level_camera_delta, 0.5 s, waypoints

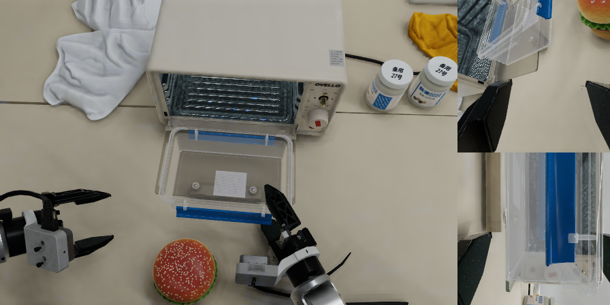R 58 594 209, -42 11 90, 1 -99 13, 81. L -181 571 181, 82 44 36, 0 64 -77, 61. Camera 654, 0 89 45, 100 0 0

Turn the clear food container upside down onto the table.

R494500511500499500501 L500500500499500500499
